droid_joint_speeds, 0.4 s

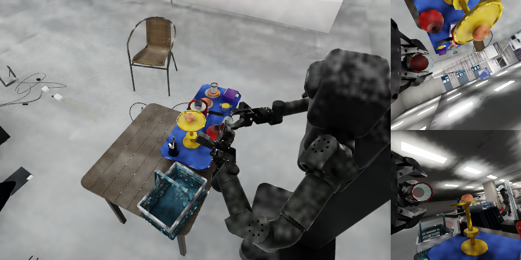R joints 15 -38 24 -121 -127 9 10, 389 -58 343, 71 68 17, -1 25 -97, 70. L joints -41 60 -67 -117 121 17 -8, 399 8 361, 28 -95 -13, -36 -23 90, 38. Camera 228 750 1192, 26 -60 -75, -92 -39 0

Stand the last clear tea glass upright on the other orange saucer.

[-0.08, 0.06, 0.04, 0.04, 0.01, -0.01, -0.05, 0.34, 0.00, 0.00, 0.00, 0.00, 0.00, 0.00, 0.00, 1.00]
